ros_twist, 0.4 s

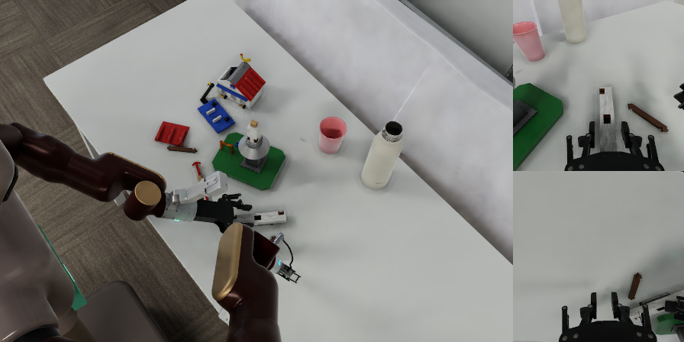R 445 -218 48, 32 8 -94, -28 96 -1, 22. L 461 -73 37, 74 -45 -50, -52 -85 -1, 39. Camera 154 -519 1218, 30 39 -87, 80 -60 0

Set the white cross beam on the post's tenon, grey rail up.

right_twist: {linear: {x: 0.000, y: 0.000, z: 0.000}, angular: {x: 0.00, y: 0.00, z: 0.00}}
right_gripper: {position: 0.023}
left_twist: {linear: {x: 0.019, y: -0.010, z: -0.022}, angular: {x: 0.00, y: 0.00, z: 0.00}}
left_gripper: {position: 0.040}
